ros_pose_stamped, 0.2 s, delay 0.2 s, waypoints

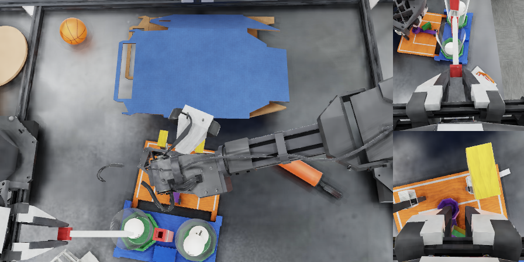R -22 31 32, 23 -12 -97, -38 -93 2, 16. L -158 235 169, 0 -70 -71, -100 0 0, 20. Camera -173 -7 781, 30 2 -95, 0 -100 -2
right_pose: {position: {x: -0.0217, y: 0.0307, z: 0.0325}, orientation: {x: 0.973, y: -0.190, z: 0.125, w: 0.035}}
right_gripper: {position: 0.0163}
left_pose: {position: {x: -0.1582, y: 0.2351, z: 0.1688}, orientation: {x: 0.655, y: -0.655, z: 0.265, w: 0.269}}
left_gripper: {position: 0.0202}

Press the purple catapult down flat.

right_pose: {position: {x: -0.0218, y: 0.0317, z: 0.0487}, orientation: {x: 0.973, y: -0.193, z: 0.123, w: 0.033}}
right_gripper: {position: 0.0169}
left_pose: {position: {x: -0.1583, y: 0.2353, z: 0.1687}, orientation: {x: 0.654, y: -0.655, z: 0.265, w: 0.269}}
left_gripper: {position: 0.0073}
